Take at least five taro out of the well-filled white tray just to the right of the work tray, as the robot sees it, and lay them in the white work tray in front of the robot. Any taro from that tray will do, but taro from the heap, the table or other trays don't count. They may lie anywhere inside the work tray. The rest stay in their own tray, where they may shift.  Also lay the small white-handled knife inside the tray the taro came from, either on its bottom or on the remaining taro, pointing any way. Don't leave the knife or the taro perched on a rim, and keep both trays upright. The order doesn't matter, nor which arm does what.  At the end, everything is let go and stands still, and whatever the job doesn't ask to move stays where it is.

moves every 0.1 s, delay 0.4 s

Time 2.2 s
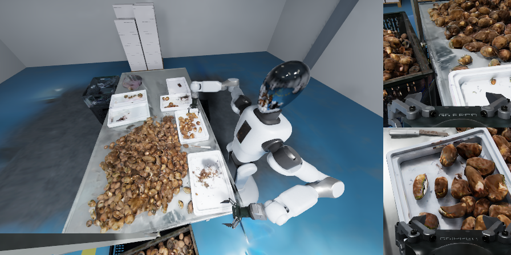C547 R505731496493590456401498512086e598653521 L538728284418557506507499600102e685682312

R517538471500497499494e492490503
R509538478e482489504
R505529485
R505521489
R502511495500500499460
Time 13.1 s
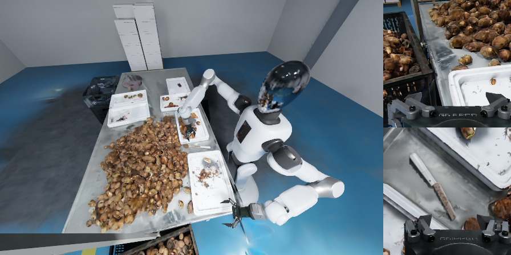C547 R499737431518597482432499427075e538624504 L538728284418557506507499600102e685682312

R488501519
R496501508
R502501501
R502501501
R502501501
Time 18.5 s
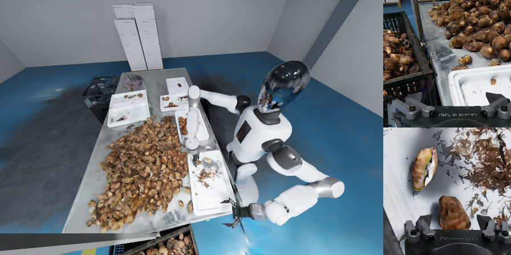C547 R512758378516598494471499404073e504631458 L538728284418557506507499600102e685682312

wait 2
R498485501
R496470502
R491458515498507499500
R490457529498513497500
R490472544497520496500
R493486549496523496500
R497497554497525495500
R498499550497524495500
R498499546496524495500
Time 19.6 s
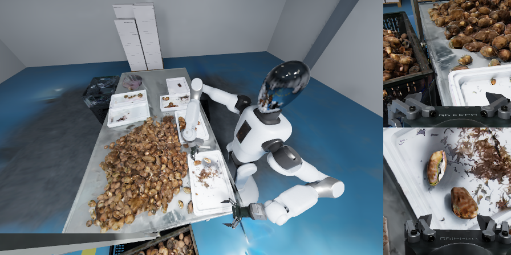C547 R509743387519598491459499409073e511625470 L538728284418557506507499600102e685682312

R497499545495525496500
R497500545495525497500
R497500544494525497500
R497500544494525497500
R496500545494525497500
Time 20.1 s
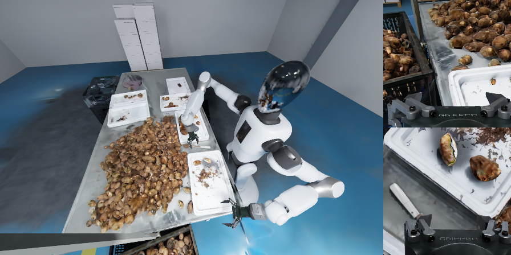C547 R506740412519595476425499434073e531627499 L538728284418557506507499600102e685682312

R495500548494525498500
R495500550494525499500
R494501553494525499496
R493501555494524500500
R493500547496518501500
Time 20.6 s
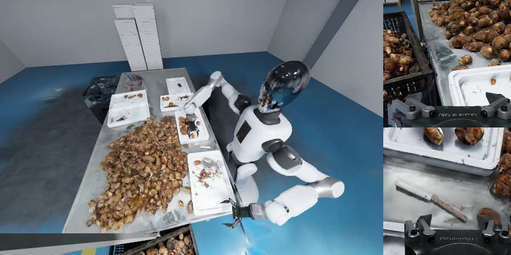C547 R504740434510591460404498472073e559636517 L538728284418557506507499600102e685682312

R495500538497513501500
R496498519498507500500
R497499507
R498498500
R498499500
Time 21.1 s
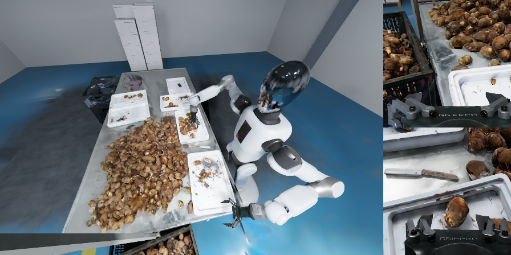C547 R502741459495587451400499509070e586646522 L538728284418557506507499600102e685682312

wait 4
R498509495499503501500
R497518490499506501500
R503529484499505499500
R503532480498503499500
R503531482
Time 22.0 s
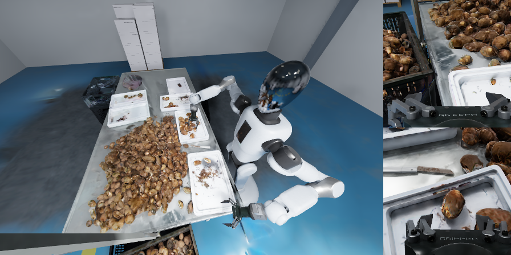C547 R500741462491586450401498514070e588647522 L538728284418557506507499600102e685682312

R503529486
R503522490
R504517493
R503509497501500499460
R504504500501500499460
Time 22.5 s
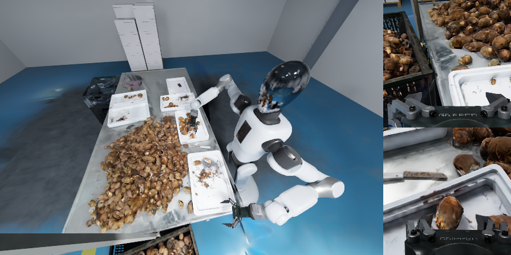C547 R498753454486585448402497522070e581644522 L538728284418557506507499600102e685682312

R503502500500500499460
R502502501500500499460
R502502501500500500460
R502502501500500500460
R502502501
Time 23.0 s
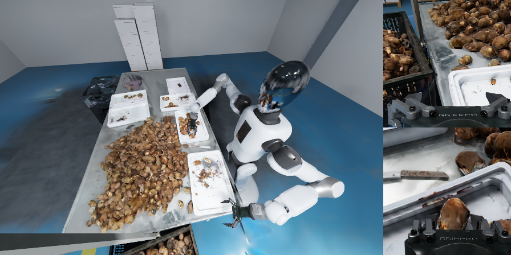C547 R498758451487585449402498521053e574641521 L538728284418557506507499600102e685682312

R502502501
R502502500
R502502500
R502501501
R502501501
R502501500
R502501500
R501501501
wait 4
R501484500
R502467500500499499490
R498449481499494502490
R496441467499489504490
R504457446498485503490
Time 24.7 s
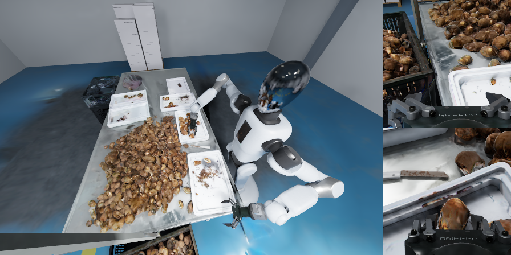C547 R499758452488585449402499521053e575642521 L538728284418557506507499600102e685682312

R509477435498484503490
R517490429499481501490
R520495430499479501490
R519496431499479501490
R520497430500478500490
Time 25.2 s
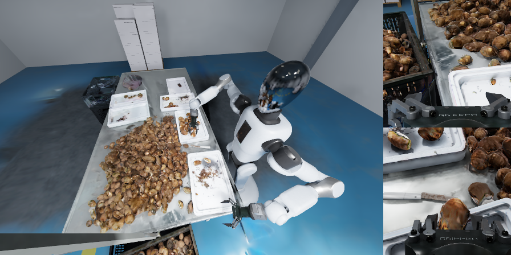C547 R503740438496586449400499507053e576643521 L538728284418557506507499600102e685682312

R519496430500478500490
R518495429499478501490
R517496430499480501490
R516496430499481501490
R516503431498482501490
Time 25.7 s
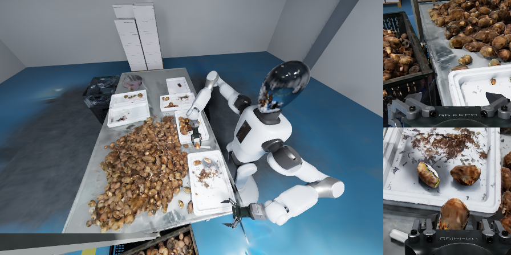C547 R513739405514586450404500472053e544632509 L538728284418557506507499600102e685682312

R515509431498483501490
R511527451499487500490
R505542469499491500490
R500540488499496500490
R499528494
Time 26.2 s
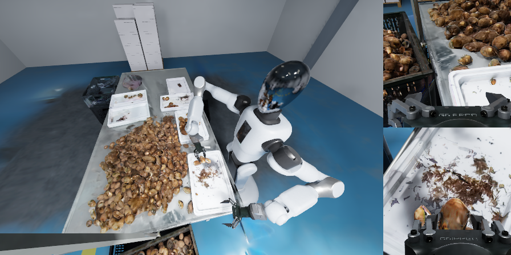C547 R523741372529586458418499442053e515630482 L538728284418557506507499600102e685682312

R497511496499500500522e496501490
R500500500500500500522
R500500500500500500519
R499495498499500500506
R499495496
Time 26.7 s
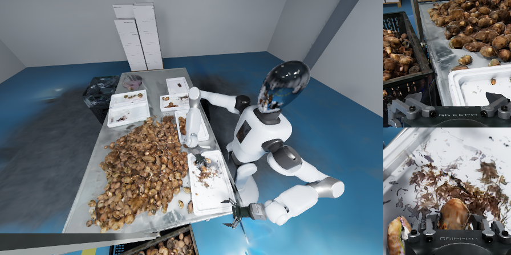C547 R526757363534585461425499433054e506639465 L538728284418557506507499600102e685682312

R499496496
R499496496
R493481503
R487467510
R479455521501499503500
R478449529503498504500
R480460543504497506500
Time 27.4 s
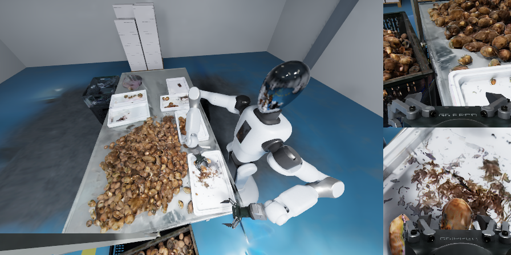C547 R526757364535585461426500433074e506636465 L538728284418557506507499600102e685682312

R484474555505496507500
R492488563507496507500
R494494563507496508500
R497498565507495507500
R497498565507495508500
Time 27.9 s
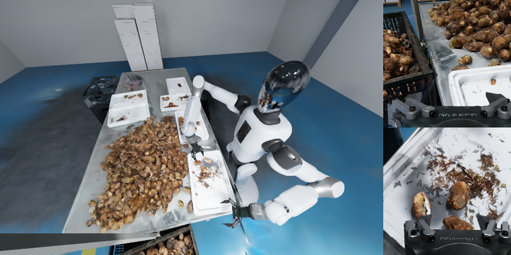C547 R517739380531589467428499431074e515622478 L538728284418557506507499600102e685682312

R496499564507495509505e542503541
R498499563506495508505e545509541
R498499562505495508500
R496499562506495509500
R496499562505496508500
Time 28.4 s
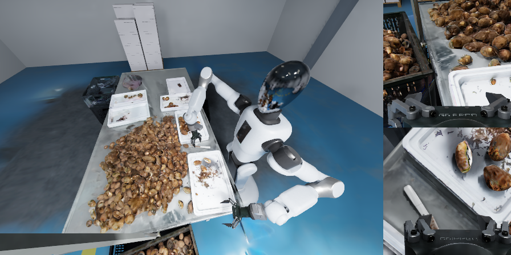C547 R513737415519597483435499424074e532617496 L538728284418557506507499600102e685682312

R497499561504496508500
R496500561503497508500
R496500557502497507500
R494500544501499506500
R493499535500501505500e536531498
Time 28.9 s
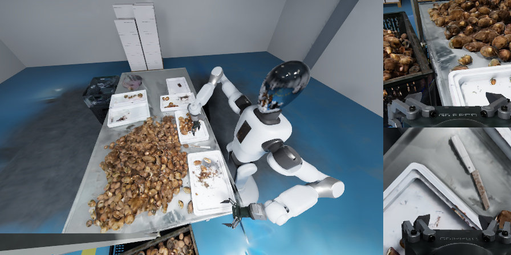C547 R511738450505600496443500418078e558628515 L538728284418557506507499600102e685682312

R495499519e516506499
R498500508
R498499501
R498499501
R498499501
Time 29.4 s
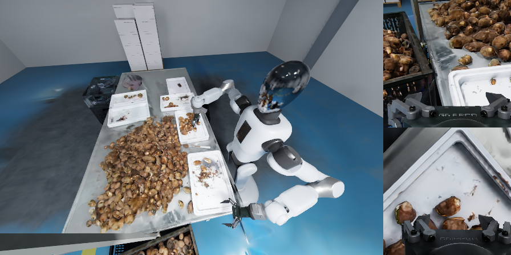C547 R510738474496600501447499415078e587656521 L538728284418557506507499600102e685682312

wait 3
R500508500500494501500
R501517500501489501500
R504529500501489500500e498487502
R503534500501489500500e493482503
R504535502501493499500
R503534501
R502527502
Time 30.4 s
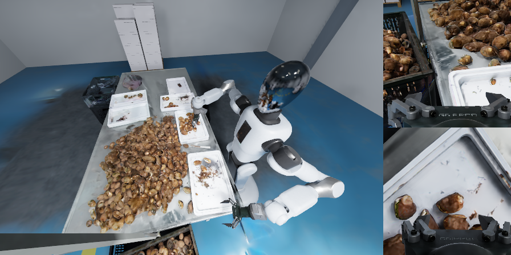C547 R508742475493600501455498411078e588656521 L538728284418557506507499600102e685682312

R502519503
R502510502500500499460
R502504502500500499460
R501501500500500500460e497496500
R501501500500500500460
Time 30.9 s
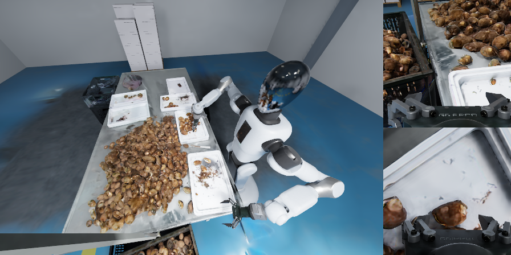C547 R508757475493600501463498407078e582649522 L538728284418557506507499600102e685682312

R502501500501500499460
R501501500500500499460
Re501501500
hold
hold
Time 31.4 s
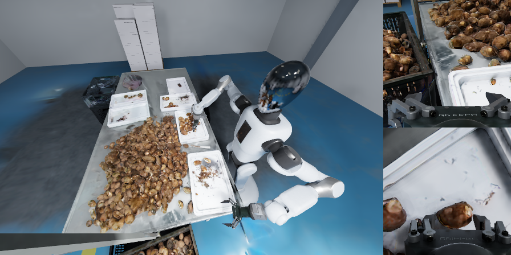C547 R508759475493600501463498407060e581646522 L538728284418557506507499600102e685682312

hold
hold
R501484500
R501468500
R499452485499496502490
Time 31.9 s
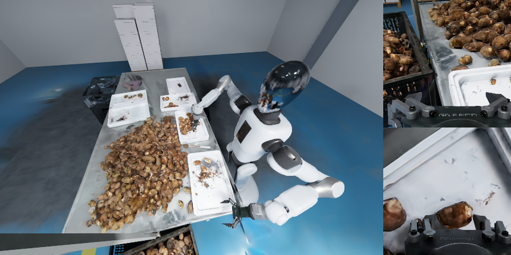C547 R508759475493600501463498407061e581647522 L538728284418557506507499600102e685682312

R502445474499492503490
R510461454499489503490
R515479441500488502490e471474501
R523492435500485500490e453461499
R525497436500484500490
R526498436500484500490
